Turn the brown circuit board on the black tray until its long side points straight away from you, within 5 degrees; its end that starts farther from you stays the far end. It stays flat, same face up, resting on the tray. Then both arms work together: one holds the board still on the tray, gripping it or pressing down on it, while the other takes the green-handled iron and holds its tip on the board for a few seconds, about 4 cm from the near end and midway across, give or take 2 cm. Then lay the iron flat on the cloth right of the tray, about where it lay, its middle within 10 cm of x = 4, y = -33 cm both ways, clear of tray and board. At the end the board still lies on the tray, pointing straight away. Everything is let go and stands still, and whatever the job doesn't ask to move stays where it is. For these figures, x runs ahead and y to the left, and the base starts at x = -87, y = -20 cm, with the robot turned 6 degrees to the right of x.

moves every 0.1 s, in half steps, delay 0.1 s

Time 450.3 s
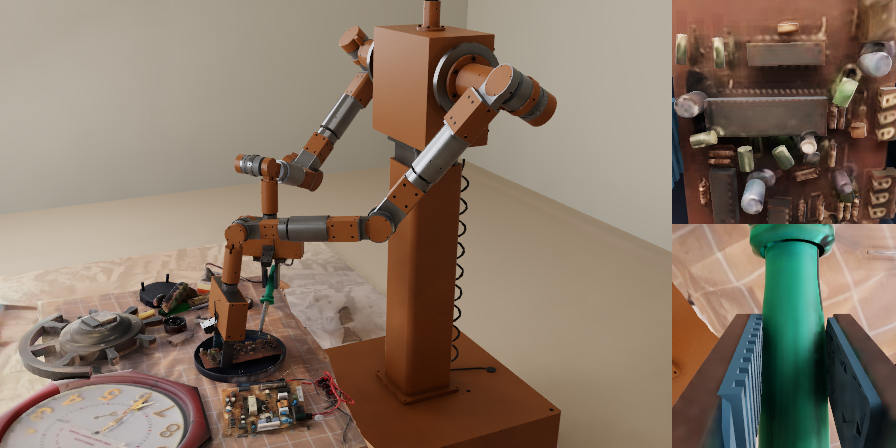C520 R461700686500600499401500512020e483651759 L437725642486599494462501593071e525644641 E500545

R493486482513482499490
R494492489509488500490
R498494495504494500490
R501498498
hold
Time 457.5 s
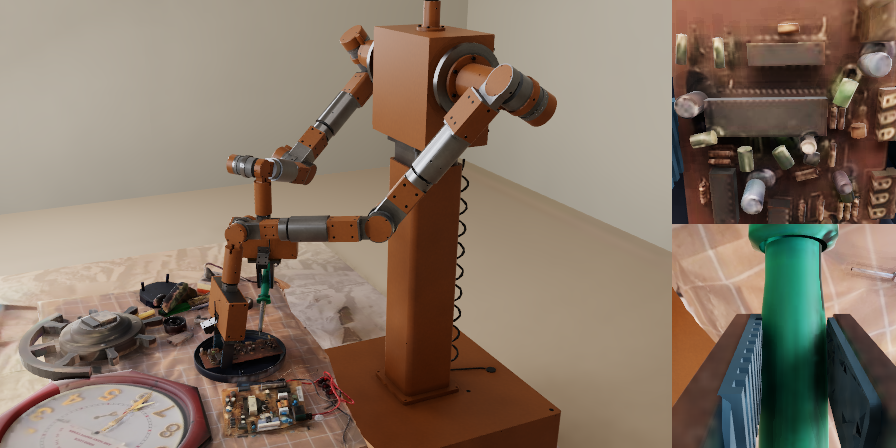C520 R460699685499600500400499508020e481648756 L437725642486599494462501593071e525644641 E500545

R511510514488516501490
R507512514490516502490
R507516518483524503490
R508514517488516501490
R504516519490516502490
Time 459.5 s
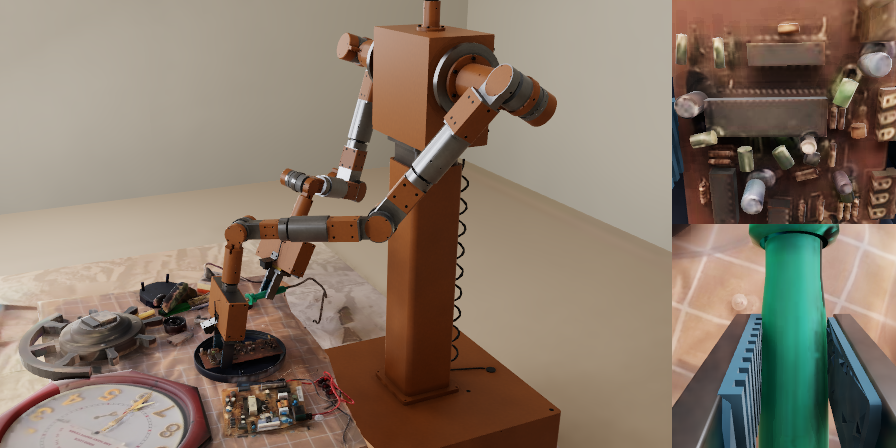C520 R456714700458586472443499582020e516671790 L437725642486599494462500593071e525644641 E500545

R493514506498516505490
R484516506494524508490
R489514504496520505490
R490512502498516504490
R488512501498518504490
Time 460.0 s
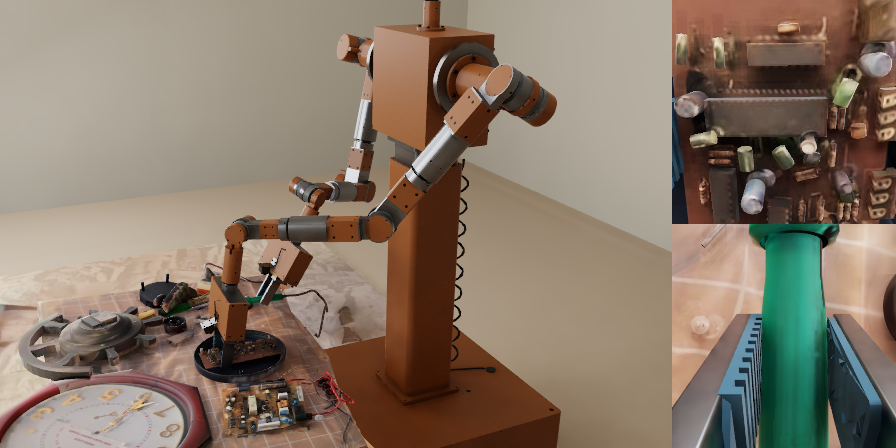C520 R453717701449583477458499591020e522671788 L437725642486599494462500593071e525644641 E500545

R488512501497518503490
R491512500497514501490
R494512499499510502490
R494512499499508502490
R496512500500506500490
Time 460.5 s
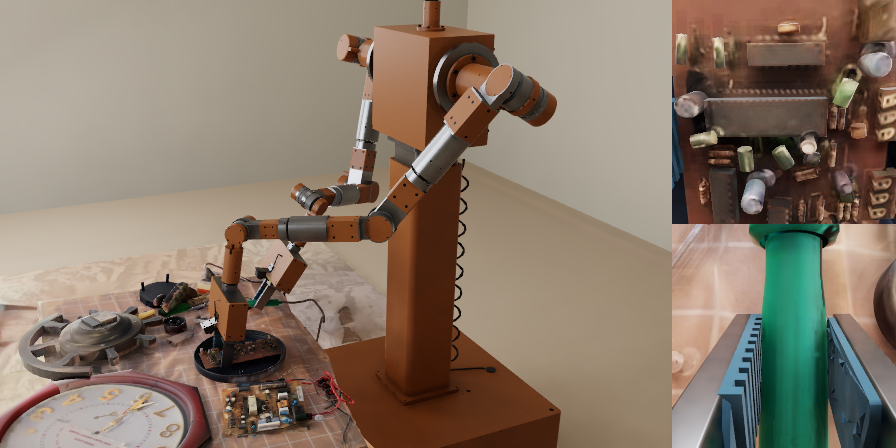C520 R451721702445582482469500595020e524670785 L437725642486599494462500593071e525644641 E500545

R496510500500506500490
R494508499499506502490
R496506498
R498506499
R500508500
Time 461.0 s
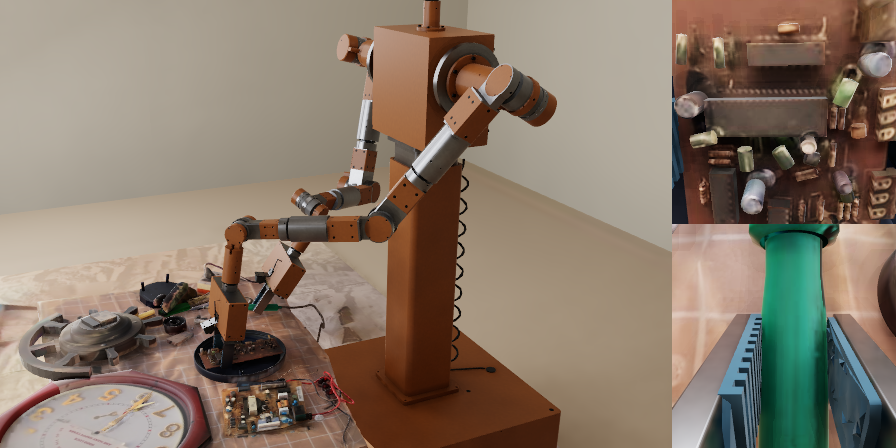C520 R451724702444581484473500596020e525670784 L437725642486599494462500593071e525644641 E500545

R500508500
R500508500
R498508499
R498510499500502500490
R500508500
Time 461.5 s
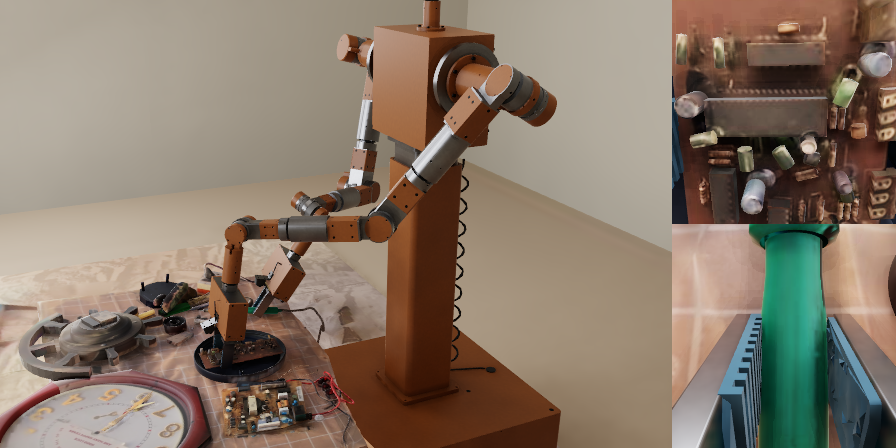C520 R450726702444581485474500596020e525670784 L437725642486599494462500593071e525644641 E500545

R500504500
R500508500
R500508500
hold
hold
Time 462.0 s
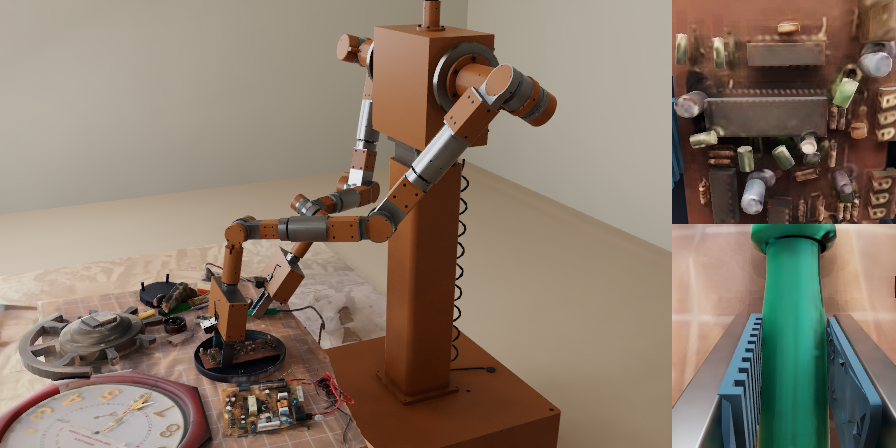C520 R450727701443581485474500596020e524670783 L437725642486599494462500593071e525644641 E500545

hold
hold
R500500500500500500517 L500500500500500500514
R500500500500500500516 L500500500500500500511
R500500500500500500512 L501500498500500500505
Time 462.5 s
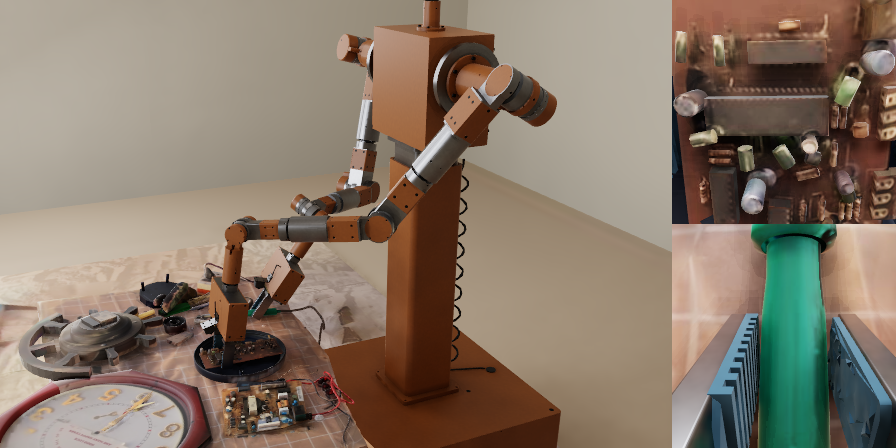C520 R450727701443581485474500596035e524670783 L437725642486599494462501593082e526644641 E500545

hold
hold
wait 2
R500492500 L500492500
R500484500 L500484500
R502464501 L502464501
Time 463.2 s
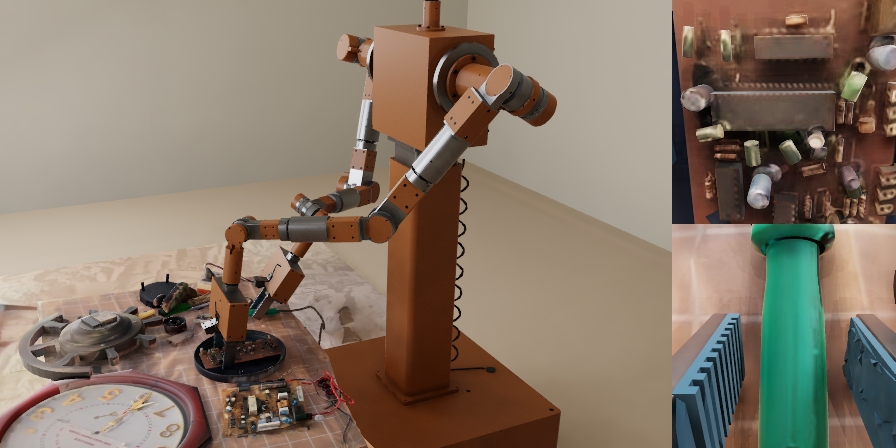C520 R450725701443581485474500597036e525670783 L437724642486599494462501592082e526645641 E500545

R504448502 L503448499499500502500
R508430501 L503428497497500507500
R513414501 L513416495496500509500
R515410500 L512412497497500512500
R517410501 L513412495497500512500
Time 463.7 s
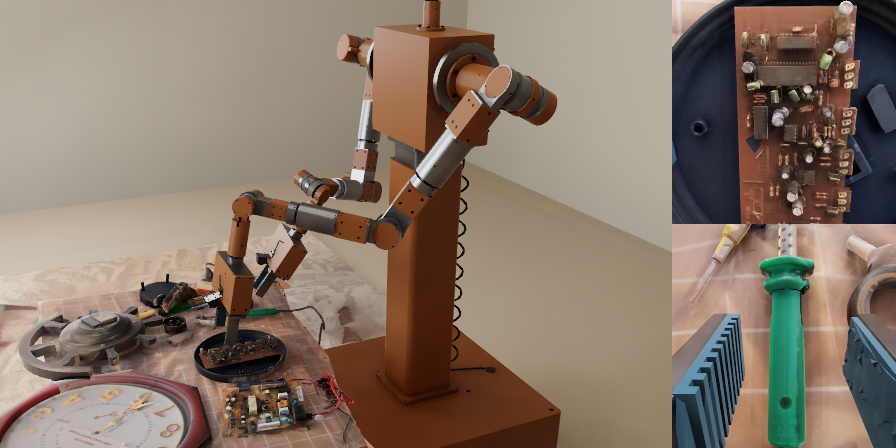C520 R453706702444581485474500596036e526669781 L440704641481598491461501592082e530648641 E500545

R513434501 L510436498499502508500
R507456499 L508460497498502504500
R503480499 L503482499
R500496500
hold
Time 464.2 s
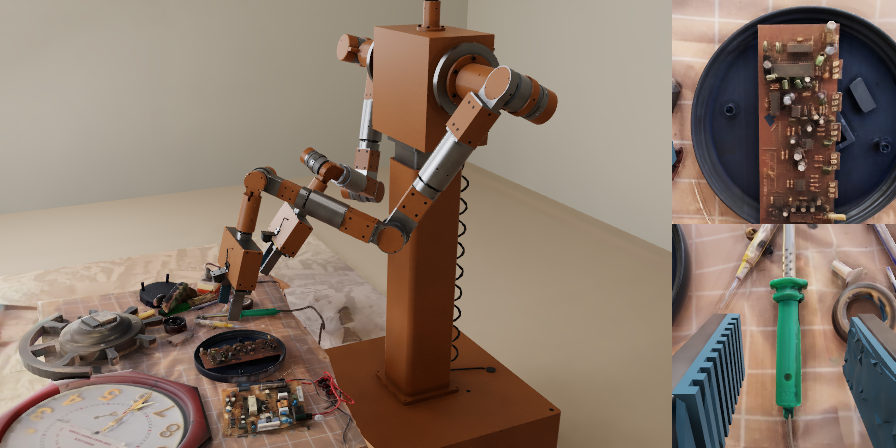C520 R455696703444581484474500596036e527668778 L442694640477597490462500593082e532650640 E500545

hold
hold
hold
hold
hold
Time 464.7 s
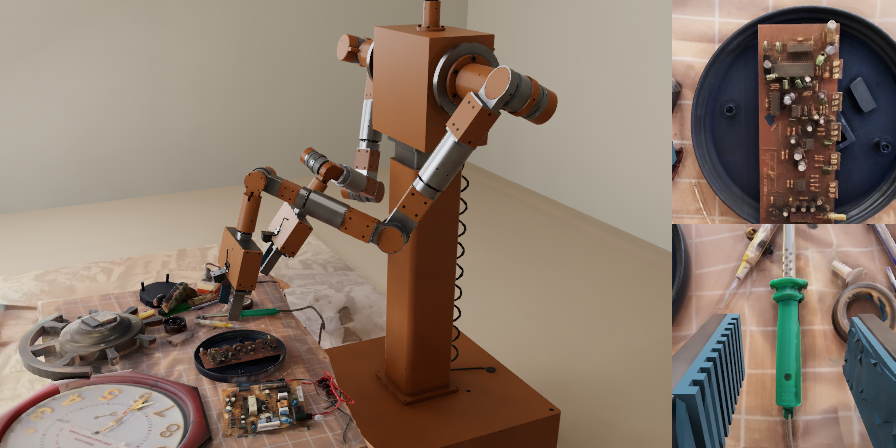C520 R455696703444581484474500596036e527668778 L442694640477597490462500593082e532650640 E500545

hold
hold
hold
hold
hold
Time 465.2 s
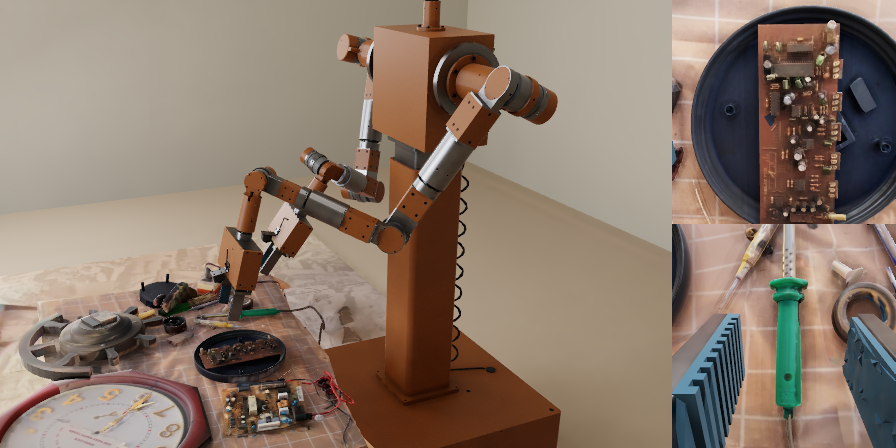C520 R455696703444581484474500596036e527668778 L442694640477597490462500593082e532650640 E500545

hold
hold
hold
hold
hold
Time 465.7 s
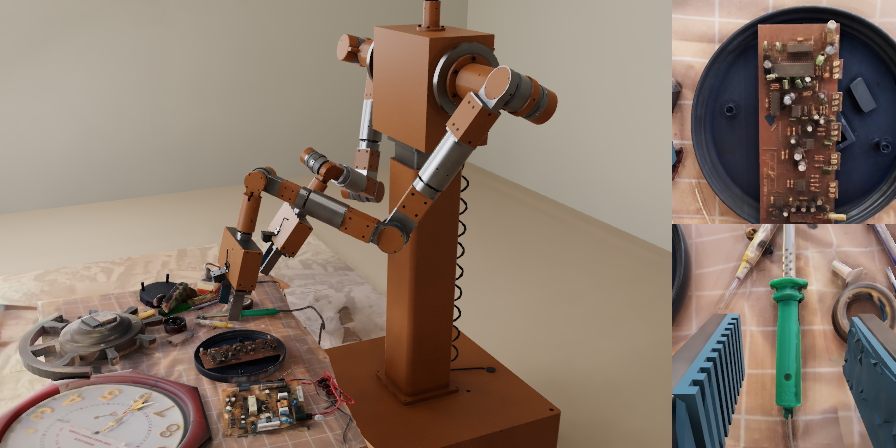C520 R455696703444581484474500596036e527668778 L442694640477597490462500593082e532650640 E500545

done
